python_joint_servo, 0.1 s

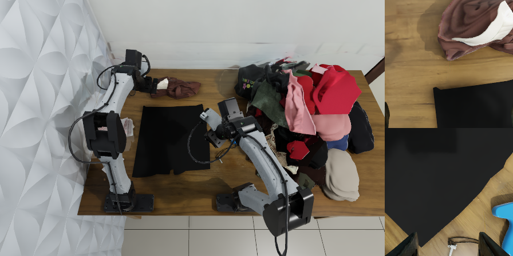R joints 20 66 58 -57 -13 -26, 236 -105 183, 32 36 -88, 75 -67 0, 49. L joints -4 113 100 -50 0 3, 487 192 166, 47 -4 -88, -12 -99 -2, 98. Camera -130 -20 935, 47 -1 -88, 0 -100 1
right.servo_j([0.347, 1.144, 1.019, -0.998, -0.235, -0.446])
right.gripper.move(0.049)
left.servo_j([-0.075, 1.969, 1.754, -0.865, -0.001, 0.047])
left.gripper.move(0.098)

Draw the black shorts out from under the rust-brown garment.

right.servo_j([0.300, 1.141, 1.064, -1.027, -0.264, -0.478])
left.servo_j([-0.052, 1.932, 1.797, -0.922, 0.040, 0.080])
